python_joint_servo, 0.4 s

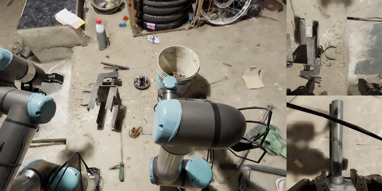R joints 81 -84 137 -152 -97 34, 433 -243 41, 15 -14 -98, 69 72 0, 54. L joints 71 -125 113 -102 -82 -16, 376 337 411, 44 1 -90, 0 100 1, 88. Camera -120 -47 1004, 56 -2 -83, -7 -100 -2
right.servo_j([1.414, -1.474, 2.390, -2.655, -1.687, 0.600])
right.gripper.move(0.054)
left.servo_j([1.244, -2.189, 1.964, -1.786, -1.424, -0.280])
left.gripper.move(0.088)

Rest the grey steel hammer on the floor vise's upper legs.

right.servo_j([1.411, -1.435, 2.398, -2.702, -1.687, 0.598])
right.gripper.move(0.053)
